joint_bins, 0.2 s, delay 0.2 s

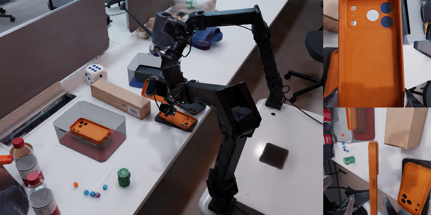R joints 25 113 105 -51 -37 37, 396 -1 194, 9 73 -68, 2 -68 -73, 34. L joints -32 82 54 -11 12 -51, 333 52 151, 51 -60 -62, 3 -71 70, 74. Camera -120 866 853, 40 -66 -63, -85 -52 0

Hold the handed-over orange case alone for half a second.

129 131 129 130 127 129 97 128 128 128 128 128 128 179
